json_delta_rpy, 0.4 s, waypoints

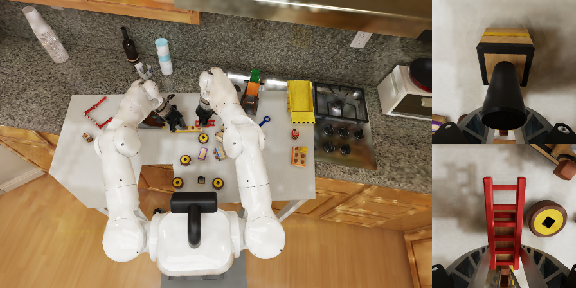R 555 1 80, -1 21 -98, -100 -2 1, 31. L 553 73 47, -2 -50 -87, 100 1 -4, 13. Camera -117 -39 1085, 48 -3 -88, -3 -100 2

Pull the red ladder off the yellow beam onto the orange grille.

{"right": {"position": {"x": 0.0, "y": 0.0, "z": 12.0}, "rotation": {"roll": 0.0, "pitch": -0.8, "yaw": 0.1}, "grip": 0.00}, "left": {"position": {"x": -2.0, "y": 0.1, "z": -2.0}, "rotation": {"roll": 0.6, "pitch": 0.6, "yaw": -0.2}, "grip": 0.00}}
